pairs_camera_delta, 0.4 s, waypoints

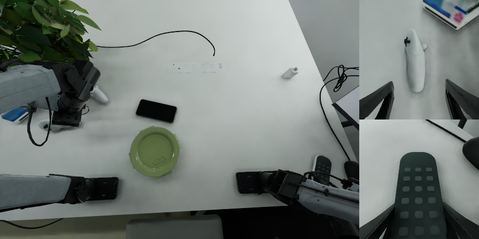R 516 224 504, 37 -47 80, 89 44 -15, 55. L -404 -18 484, -72 28 64, -11 -95 29, 68. Camera 552, 2 -31 -95

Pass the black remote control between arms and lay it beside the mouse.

R: position x=-5 y=-7 z=+1 rotation rx=+2.1 ry=-0.9 rz=+0.5 grip=-40 | L: position x=-1 y=+3 z=-2 rotation rx=-0.9 ry=-0.3 rz=+0.2 grip=-1
